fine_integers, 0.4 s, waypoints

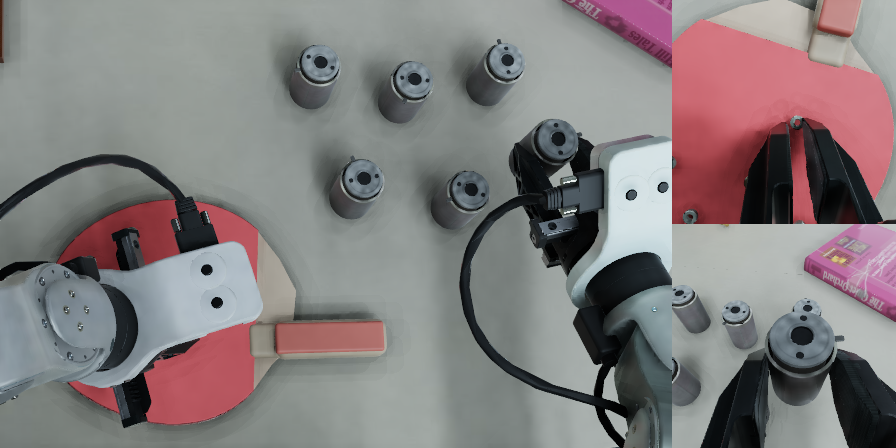R 350 -260 105, 89 18 -41, 19 -98 0, 32. L 254 -27 27, 12 -47 -87, -97 -24 0, 7. Camera 147 -3 733, 24 -17 -96, -6 -98 16
34951,-25992,10548,-25405,-2472,-16395,3162,25389,-2657,2727,21843,-17069,5750,679

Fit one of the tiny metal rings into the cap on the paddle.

33904,-22906,10501,-23296,-6347,-15045,2822,26866,-1353,7148,21735,-17062,5784,268
